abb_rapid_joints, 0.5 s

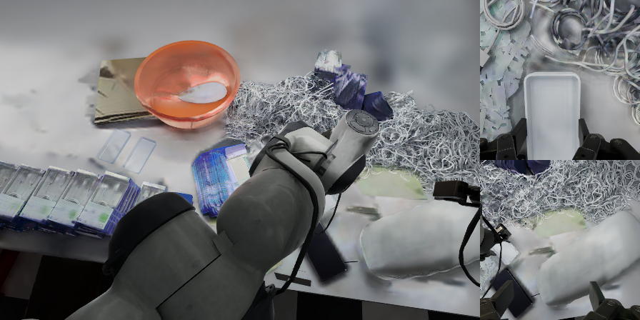R joints 15 -47 -20 -154 -21 126 18, 399 -361 345, 33 -6 -94, -17 -99 0, 88. L joints -53 47 13 -86 -13 131 -70, 525 -164 38, 0 1 -100, 57 -82 0, 63. Camera 152 30 898, 46 6 -89, 12 -99 0
T_ROB_R: MoveAbsJ [14.7,-47.3,-20.2,-154.2,-21.5,126.3,18.4], vmax, fine, tool0;
T_ROB_R: g_MoveTo 87.7;
T_ROB_L: MoveAbsJ [-52.8,46.6,13.2,-86.5,-13.2,131.0,-69.9], vmax, fine, tool0;
T_ROB_L: g_MoveTo 62.8;

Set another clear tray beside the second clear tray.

T_ROB_R: g_MoveTo 87.3;
T_ROB_L: MoveAbsJ [-52.8,46.4,13.4,-86.2,-13.1,130.4,-69.9], vmax, fine, tool0;
T_ROB_L: g_MoveTo 62.5;
